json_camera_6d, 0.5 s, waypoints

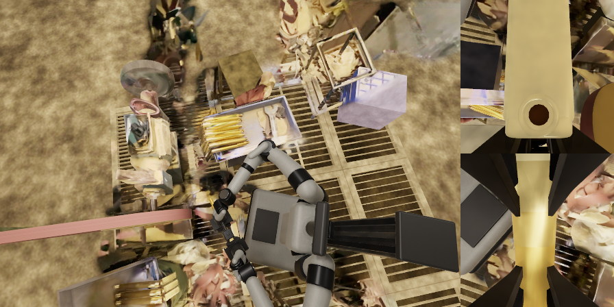R -23 385 1197, 25 68 69, -87 47 -15, 18. L 5 422 1152, -28 -19 94, -87 47 -16, 18. Camera 1779, 0 -31 -95
{"right": {"position": [-0.023, 0.385, 1.197], "rotation": [0.425, 0.564, -0.708, -0.870, 0.471, -0.148], "gripper": 0.018}, "left": {"position": [0.005, 0.422, 1.152], "rotation": [0.414, 0.859, 0.302, -0.866, 0.474, -0.161], "gripper": 0.018}}

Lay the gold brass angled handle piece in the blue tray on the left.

{"right": {"position": [-0.023, 0.383, 1.197], "rotation": [0.425, 0.567, -0.706, -0.870, 0.470, -0.146], "gripper": 0.050}, "left": {"position": [0.006, 0.424, 1.155], "rotation": [0.420, 0.859, 0.292, -0.865, 0.476, -0.156], "gripper": 0.000}}
